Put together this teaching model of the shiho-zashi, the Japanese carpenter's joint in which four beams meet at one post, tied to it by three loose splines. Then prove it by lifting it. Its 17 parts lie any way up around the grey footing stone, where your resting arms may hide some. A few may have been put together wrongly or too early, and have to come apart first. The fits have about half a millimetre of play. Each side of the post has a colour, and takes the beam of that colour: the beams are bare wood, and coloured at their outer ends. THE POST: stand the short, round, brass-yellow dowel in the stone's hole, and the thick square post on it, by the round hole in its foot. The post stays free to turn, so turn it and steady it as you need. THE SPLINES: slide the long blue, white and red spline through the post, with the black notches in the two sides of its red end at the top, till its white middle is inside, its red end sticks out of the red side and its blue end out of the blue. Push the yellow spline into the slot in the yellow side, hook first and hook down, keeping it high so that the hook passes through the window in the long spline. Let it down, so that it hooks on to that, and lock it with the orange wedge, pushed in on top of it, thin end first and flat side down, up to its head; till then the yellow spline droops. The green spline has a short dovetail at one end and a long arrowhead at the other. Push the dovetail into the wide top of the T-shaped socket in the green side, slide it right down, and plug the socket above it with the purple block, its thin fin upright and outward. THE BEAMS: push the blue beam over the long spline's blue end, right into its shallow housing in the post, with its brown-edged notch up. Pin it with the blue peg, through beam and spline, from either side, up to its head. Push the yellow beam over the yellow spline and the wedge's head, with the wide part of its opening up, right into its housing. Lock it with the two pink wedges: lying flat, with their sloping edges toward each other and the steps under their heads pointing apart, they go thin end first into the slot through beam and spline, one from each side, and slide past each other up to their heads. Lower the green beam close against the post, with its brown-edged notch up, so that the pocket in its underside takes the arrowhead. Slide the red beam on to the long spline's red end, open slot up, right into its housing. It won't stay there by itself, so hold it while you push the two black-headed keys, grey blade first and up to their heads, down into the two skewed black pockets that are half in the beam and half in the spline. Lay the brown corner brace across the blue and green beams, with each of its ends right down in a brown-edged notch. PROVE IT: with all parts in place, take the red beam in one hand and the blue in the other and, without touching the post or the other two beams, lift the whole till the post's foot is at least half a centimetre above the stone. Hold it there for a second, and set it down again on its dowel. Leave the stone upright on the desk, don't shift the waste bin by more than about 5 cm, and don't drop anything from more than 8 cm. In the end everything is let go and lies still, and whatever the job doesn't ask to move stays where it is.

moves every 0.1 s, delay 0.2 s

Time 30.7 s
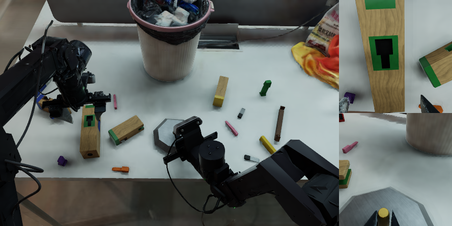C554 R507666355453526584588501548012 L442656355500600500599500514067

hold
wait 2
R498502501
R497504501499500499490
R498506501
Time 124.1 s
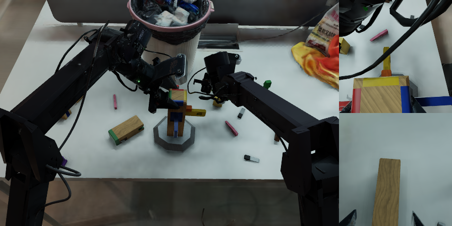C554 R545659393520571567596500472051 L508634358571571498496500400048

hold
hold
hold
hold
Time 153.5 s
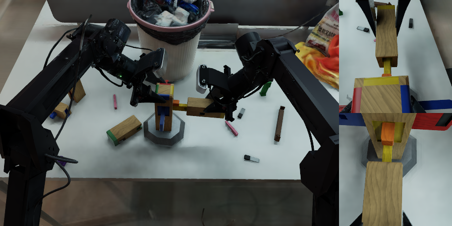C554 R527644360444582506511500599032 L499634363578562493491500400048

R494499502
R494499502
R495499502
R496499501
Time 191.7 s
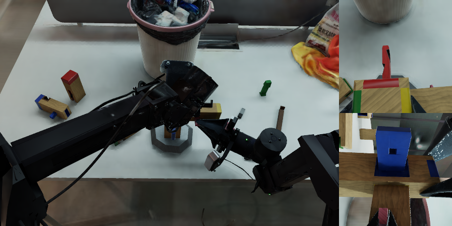C554 R521648350413496548504400499007 L505634358500570571600501500048

R502500503
R502500503
R502500503
R501501503
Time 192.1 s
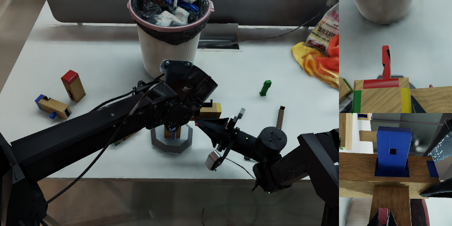C554 R521648350412495547504400498007 L504634358500570571600500500048

R501500503
R502500503
R502500503
R501500503
R501500503
R501501503
R501501503
R501500502
R502500502
R501501502
R501500502
R501500502
R501501502
R500500500500500500493
R499500499
R499500499500500500528
R499500499500500500528
R497499495501497500521
R494500492501494500500
R494499491501494500500
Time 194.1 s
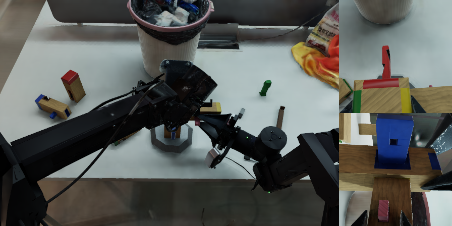C554 R522648352414495551505400499032 L504634358500570571600500500048

R495498492501494500500
R495498492501495500500
R495499493501495500500
R496499494501496500500
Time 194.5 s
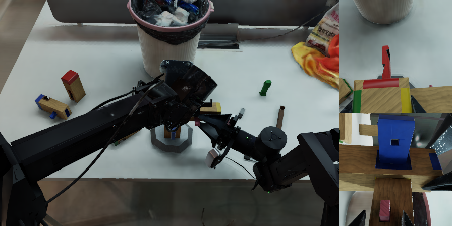C554 R522648352413495550505400499034 L504634358500570571600500500048

R510500489499498500500
R524502486498500500500
R525500489493506501500
R518497494488510502500
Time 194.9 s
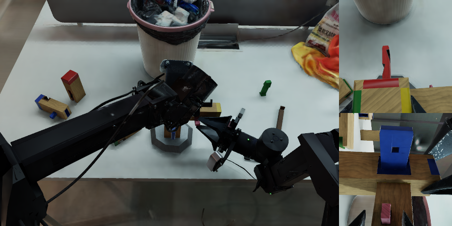C554 R523649349412496547505400500034 L504634358500570571600500500048

R513499496484512502500
R513504497482514501500
R513506496482514501494
R513507496482514501494
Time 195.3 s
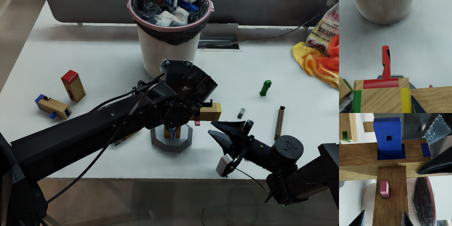C554 R530648346418501557508401513034 L504634358500570571600500500048

R514509496482514501500
R514510495481513501500
R514511495481513501500
R513512495481513502500
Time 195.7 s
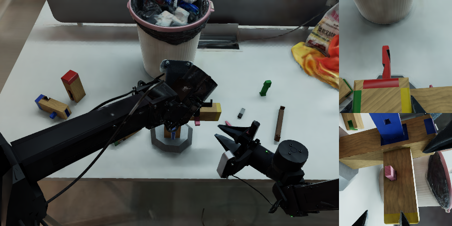C554 R535649344429513569514406532029 L504634358500570571600500500048

R513513495481514502500
R513513496481514501500
R513513497481513501500
R513513498481513501500
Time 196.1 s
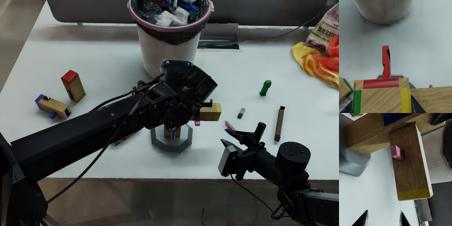C554 R540652342441527576523415548029 L504634358500570571600500500048

R512511500482513502500
R511510501482513502500
R511509502482513502500
R510508502481513501500
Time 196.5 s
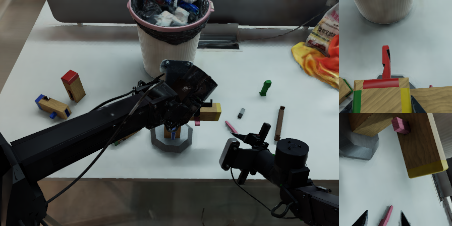C554 R544655341453543577534428561029 L504634358500570571600500500048

R510508503481513501500
R509507504482514501500
R509507505482514501500
R509508506481513502500
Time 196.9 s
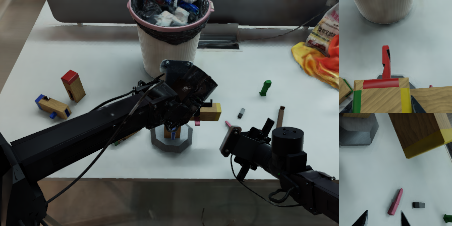C554 R548657343464558573547443568029 L504634358500570571600500500048

R508507507481513502500
R508506507481513501500
R508506507481513501500
R508506507481513501500
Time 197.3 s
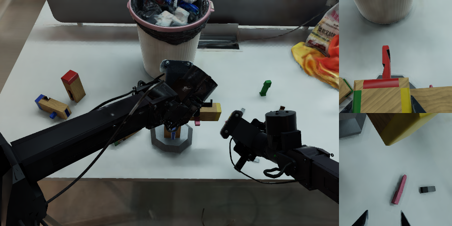C554 R550658346473572564559460570029 L504634358500570571600500500048

R508507508481514501500
R507506508481514501500
R508507508481514501500
R508507506482512501500
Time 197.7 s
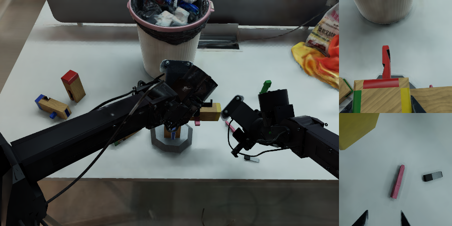C554 R552659351481584551572476566029 L504634358500570571600500500048

R506506502487508500500
R505505500489507500500
R505504501489507500500
R505504502489508501500
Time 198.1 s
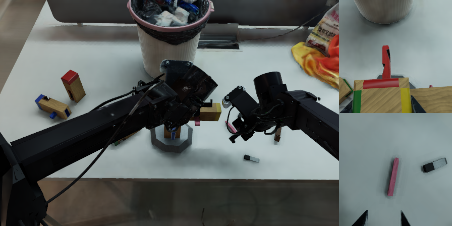C554 R554660355485591538580489558029 L504634358500570571600500500048

R504504499492505500500
R504504499492505500500
R504503500490505501500
R503503499492504501500 L500500500500503500490
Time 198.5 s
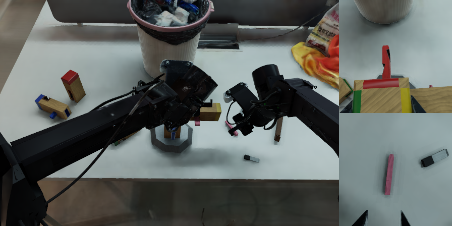C554 R556662356487595529585495552029 L504634358500570571600500500048

R502502496495502501500 L501500501500506500490
R500501496 L502500501500512500490
R499500497 L502500501500516500490
R499500497 L503500501500520500490
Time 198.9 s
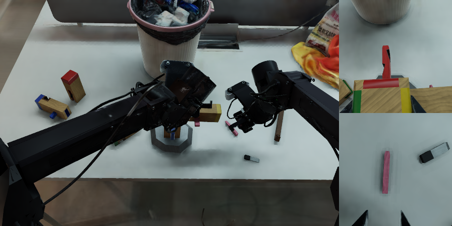C554 R557662357488596524587499548029 L505634358502570572600501496048

R499500497 L503501501500521500490
R499500498 L503501502500520500490
L503501502500519500490
L503501501500517500490
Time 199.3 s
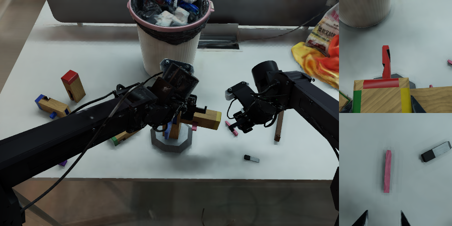C554 R557662356487597523587500548029 L505634357518570569597500474048

L503501501500516500490
L503501501500513500490
L503501501500510500490
L503501500500506499490
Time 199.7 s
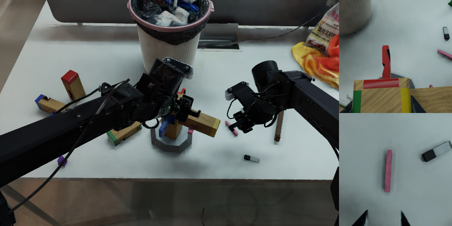C554 R557662356487597523587500549029 L505634358531570564590500456048

L502501500500504499490
L502501500
L502501501
L502501501
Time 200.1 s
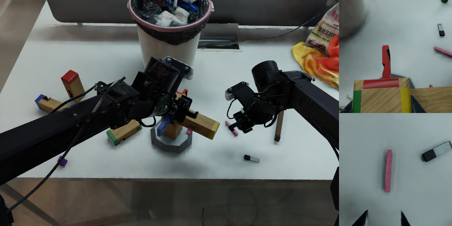C554 R557662356487597523587500549029 L505634358535570562587501451048

L502501500
L502501500
L502500500
L502500500
